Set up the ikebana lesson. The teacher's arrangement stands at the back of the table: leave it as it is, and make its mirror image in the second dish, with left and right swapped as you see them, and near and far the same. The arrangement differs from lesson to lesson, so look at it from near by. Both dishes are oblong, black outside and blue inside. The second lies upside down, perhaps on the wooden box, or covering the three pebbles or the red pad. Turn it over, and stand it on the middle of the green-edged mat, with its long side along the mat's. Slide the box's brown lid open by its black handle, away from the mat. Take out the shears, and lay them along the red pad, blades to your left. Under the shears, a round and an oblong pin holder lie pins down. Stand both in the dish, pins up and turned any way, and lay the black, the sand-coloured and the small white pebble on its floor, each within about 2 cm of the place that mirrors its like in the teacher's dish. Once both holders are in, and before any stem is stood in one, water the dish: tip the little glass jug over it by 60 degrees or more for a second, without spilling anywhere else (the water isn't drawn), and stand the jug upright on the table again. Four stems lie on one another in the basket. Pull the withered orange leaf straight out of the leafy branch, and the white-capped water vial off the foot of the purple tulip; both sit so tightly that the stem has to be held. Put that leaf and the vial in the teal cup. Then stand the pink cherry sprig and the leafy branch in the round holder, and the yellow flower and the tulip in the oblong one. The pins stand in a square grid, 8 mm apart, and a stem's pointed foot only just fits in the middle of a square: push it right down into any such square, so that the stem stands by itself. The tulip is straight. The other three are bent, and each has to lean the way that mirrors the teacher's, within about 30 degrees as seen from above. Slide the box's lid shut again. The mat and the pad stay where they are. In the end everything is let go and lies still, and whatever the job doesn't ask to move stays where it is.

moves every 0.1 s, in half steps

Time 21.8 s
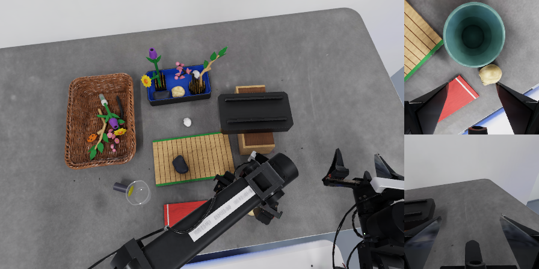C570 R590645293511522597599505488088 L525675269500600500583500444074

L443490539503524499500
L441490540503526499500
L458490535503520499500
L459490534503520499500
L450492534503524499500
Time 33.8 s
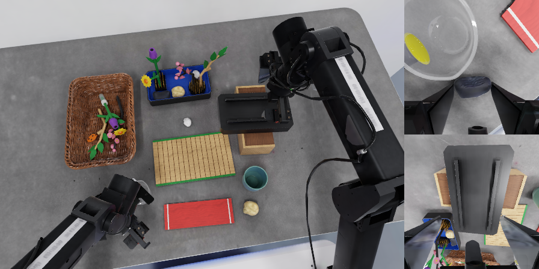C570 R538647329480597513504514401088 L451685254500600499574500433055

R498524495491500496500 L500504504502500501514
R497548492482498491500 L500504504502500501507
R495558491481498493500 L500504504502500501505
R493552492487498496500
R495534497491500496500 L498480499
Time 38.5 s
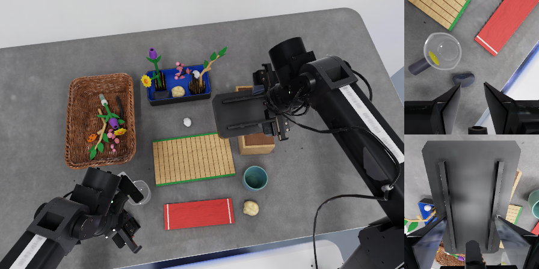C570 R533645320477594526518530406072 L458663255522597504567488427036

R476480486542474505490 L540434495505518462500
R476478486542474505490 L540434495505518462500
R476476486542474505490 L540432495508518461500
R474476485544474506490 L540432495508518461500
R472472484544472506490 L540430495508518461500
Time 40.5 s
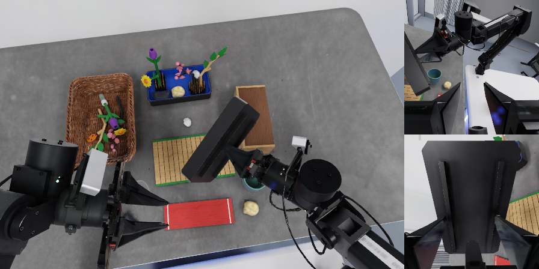C570 R515634292425526561545588517072 L486610255594535493506465406036

R470454466548470510490
R471454464548472510490
R474454463548472510490
R474454461548472510490
R474456461549470508490
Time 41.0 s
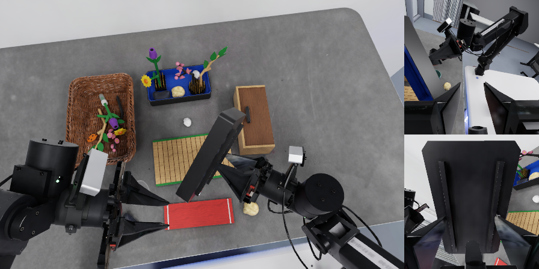C570 R509629283412505547532579553072 L486610255594534493505466406036

R475458459551470509490
R476460457548470510490
R479460456548472510490
R479460456548472510490
R481464457547474509490
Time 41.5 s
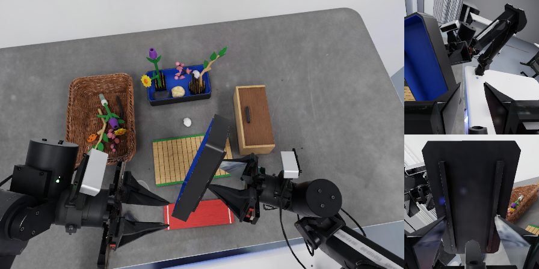C570 R504625275404489525514560579072 L486610255594534493505466406036

R485468462540478508490
R488470470534482508490
R492476480526488506490
R494478484522490506490
R493478483522490506490
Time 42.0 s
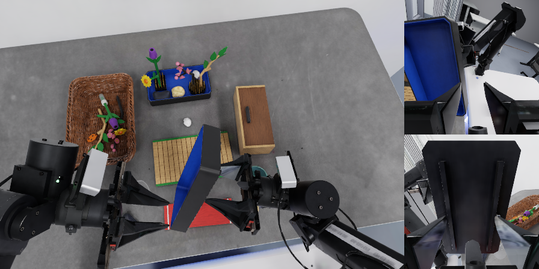C570 R501622270402484512503546589072 L486610255594534493505466406036

R492476480523488507490
R493478479523488507490
R493480481523490507490
R496482485518492504490
R498484490513496504490
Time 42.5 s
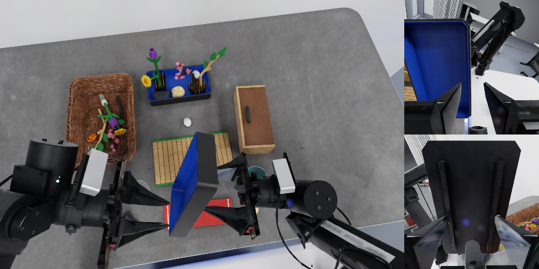C570 R500621268402481504496537593072 L486610255594534493505466406036

R500486496509498504490
R500486496507498503490
R500488496507498503490
R501488498507500503490
R501490498505500503490
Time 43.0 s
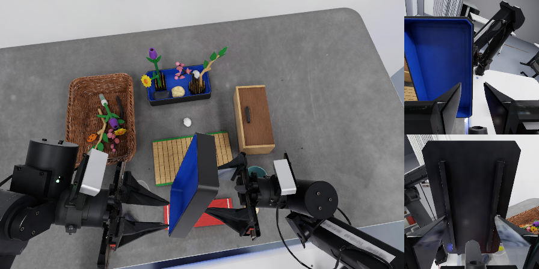C570 R500620267402480502495535594072 L486610255594534493505466406036

R501494498
hold
hold
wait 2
L515506496502500496500
L527510495503500493500
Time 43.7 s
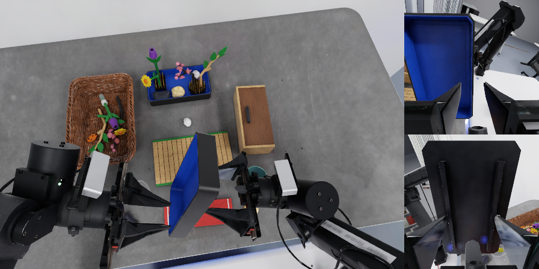C570 R500619267402480502495534594072 L487610254594533493505467406036

L532510498503498493500
L519506502
L515506505
L515510505
L515510505
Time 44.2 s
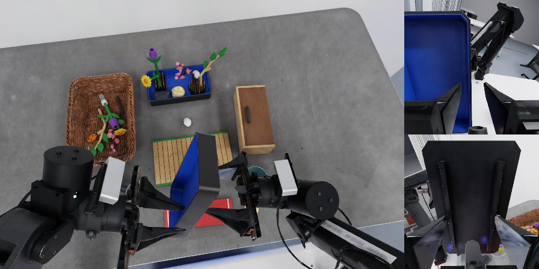C570 R500619267402480502495534594072 L493612253595529493502468405036

L513510504
L509508504
L509508504
L511510505
L511510505
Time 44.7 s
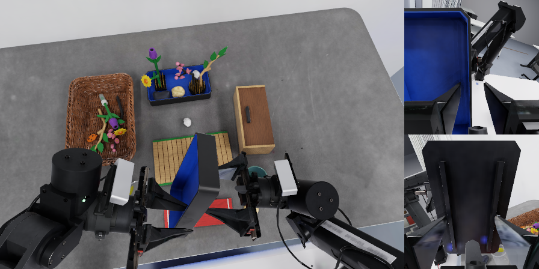C570 R500619267402480502495534594072 L496612253595529493503468405036

L504506506
L499506506
L500506504499498502464
L500506504499498502464
L499506506499496502479
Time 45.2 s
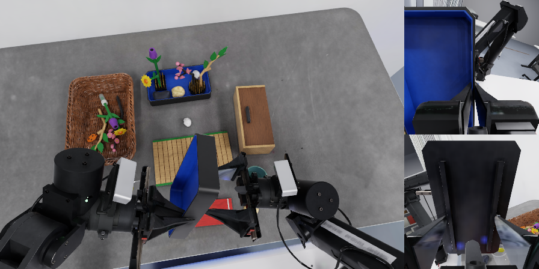C570 R500619267402480502495533594072 L496613253595530494504468405004

hold
hold
hold
hold
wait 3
R499500502500500500516
